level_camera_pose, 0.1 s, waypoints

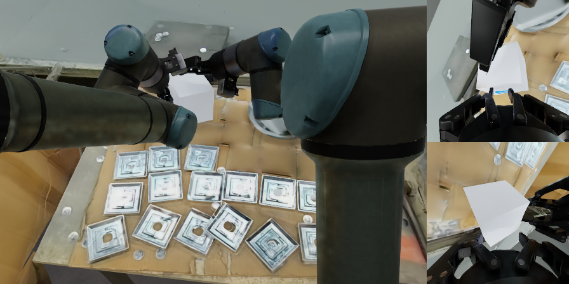R -73 561 717, -67 60 44, -74 -59 -32, 88. L -146 574 661, 9 84 53, 33 48 -82, 41. Camera 663, -2 77 64, 100 2 0
R482640429433560544426441468088 L463644415509584553533548418041

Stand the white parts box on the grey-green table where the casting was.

R481640429433559545426441468088 L464642416509584553532548418041
